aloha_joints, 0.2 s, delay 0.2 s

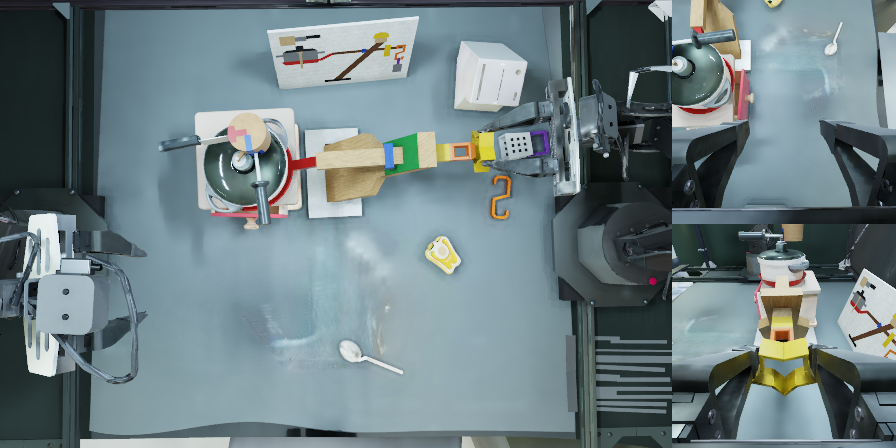R joints -76 -20 68 89 70 -135, 135 -219 169, -5 96 -26, 100 4 -3, 38. L joints -19 -42 32 12 66 -21, -39 220 285, -1 -58 -82, -100 0 1, 60. Camera 0 2 848, 5 -1 -100, -1 -100 1
[-0.334, -0.739, 0.562, 0.206, 1.156, -0.371, 0.98, -1.331, -0.356, 1.194, 1.547, 1.227, -2.359, 0.61]

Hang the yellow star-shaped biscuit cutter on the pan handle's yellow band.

[-0.334, -0.739, 0.562, 0.206, 1.156, -0.371, 1.00, -1.216, -0.347, 1.173, 1.623, 1.153, -2.367, 0.00]
